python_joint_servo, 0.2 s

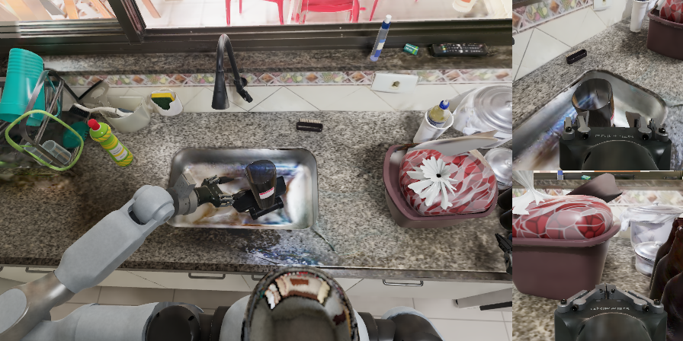R joints -122 52 92 93 44 -9 -57, 293 -609 116, 90 20 -38, 22 -98 0, 2. L joints 152 -3 -106 -129 -74 34 16, 415 163 177, 48 -61 -63, -79 -62 -1, 60. Camera 2 19 1116, 45 8 -89, 4 -100 -7
right.servo_j([-2.136, 0.902, 1.609, 1.627, 0.766, -0.160, -0.987])
right.gripper.move(0.002)
left.servo_j([2.647, -0.056, -1.858, -2.248, -1.297, 0.589, 0.284])
left.gripper.move(0.060)

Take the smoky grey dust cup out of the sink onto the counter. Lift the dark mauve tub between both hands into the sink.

right.servo_j([-2.126, 0.914, 1.598, 1.624, 0.763, -0.143, -0.977])
right.gripper.move(0.000)
left.servo_j([2.676, 0.142, -1.829, -2.200, -1.371, 0.556, 0.141])
left.gripper.move(0.051)
